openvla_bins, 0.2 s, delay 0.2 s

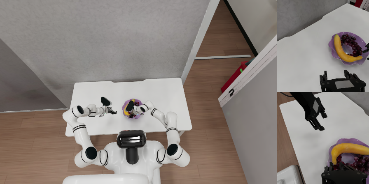R -69 205 1434, -38 30 88, 43 -78 45, 25. L -231 168 1431, 31 8 95, 79 52 -31, 58. Camera 1468, -1 -50 -87

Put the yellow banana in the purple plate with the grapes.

137 126 125 128 128 128 105 128 128 128 128 128 128 243
